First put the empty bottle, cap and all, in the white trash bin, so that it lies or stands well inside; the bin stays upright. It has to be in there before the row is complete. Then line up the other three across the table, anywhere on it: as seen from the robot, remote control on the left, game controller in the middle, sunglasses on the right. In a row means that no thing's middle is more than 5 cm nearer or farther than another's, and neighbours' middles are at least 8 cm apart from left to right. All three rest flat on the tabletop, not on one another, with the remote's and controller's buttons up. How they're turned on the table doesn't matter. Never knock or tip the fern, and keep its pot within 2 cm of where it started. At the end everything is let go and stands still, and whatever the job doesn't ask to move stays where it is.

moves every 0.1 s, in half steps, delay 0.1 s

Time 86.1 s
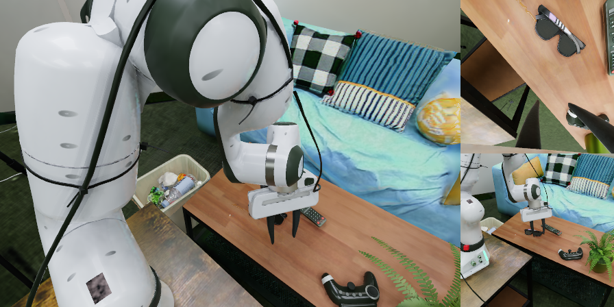C545 R542679333509591460597502526061e484521316

R597510467491488493505
R597510469491488493505
R599510469491486493500
R586510478493490493500
R580512481493490493500
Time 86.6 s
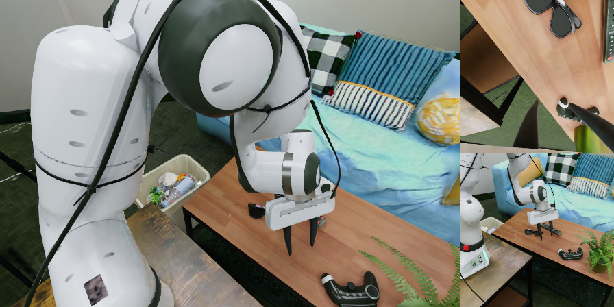C545 R554679325512589456595503532065e488524316

R573512486495490492500
R569510488495490492500
R564510493497492492500
R560510495497494492500
R558510498499494492500
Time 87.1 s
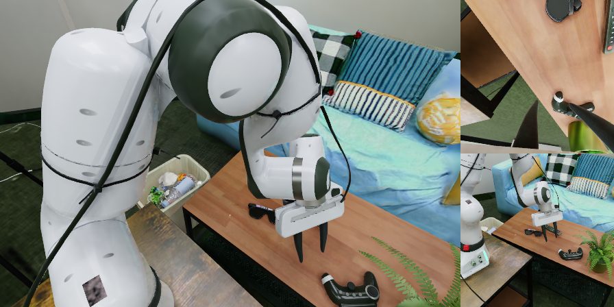C545 R560679321515588454593503536065e491525316

R556510498499494492500
R554510500499494494500
R552512500499494494500
R554512500499494494500
R551512502499494492500
